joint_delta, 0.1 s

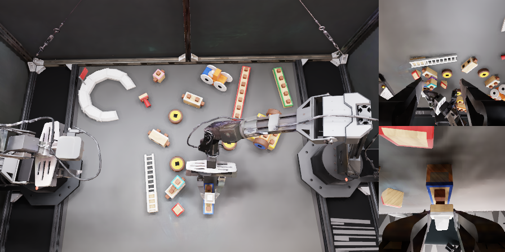R joints -10 26 15 48 68 59, -91 -58 58, -71 3 -70, -6 -100 2, 30. L joints -3 -49 40 1 76 -4, -2 288 230, -1 -40 -91, 100 -1 -1, 51. Camera -146 0 925, 31 0 -95, -3 -100 -1

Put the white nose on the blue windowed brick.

R503501497511497485470 L500500500500500500499
